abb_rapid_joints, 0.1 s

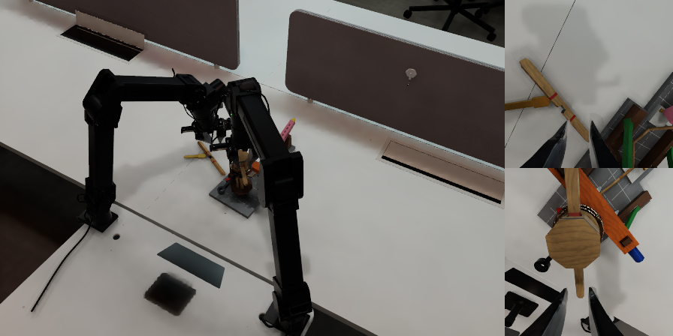R joints 49 115 121 -95 1 9, 248 -21 180, -2 -1 -100, 65 -76 -1, 22. L joints -23 103 79 -48 -3 -52, 370 153 76, 25 -8 -96, 48 -86 20, 23. Camera -491 -472 1125, 58 33 -74, 50 -86 0
T_ROB_R: MoveAbsJ [49.0,115.2,120.9,-94.9,1.0,8.8], vmax, fine, tool0;
T_ROB_R: g_MoveTo 21.9;
T_ROB_L: MoveAbsJ [-22.9,103.0,79.0,-48.2,-2.8,-52.0], vmax, fine, tool0;
T_ROB_L: g_MoveTo 22.6;

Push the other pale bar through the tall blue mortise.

T_ROB_L: MoveAbsJ [-25.2,113.2,91.9,-64.5,-13.7,-67.2], vmax, fine, tool0;
T_ROB_L: g_MoveTo 27.8;
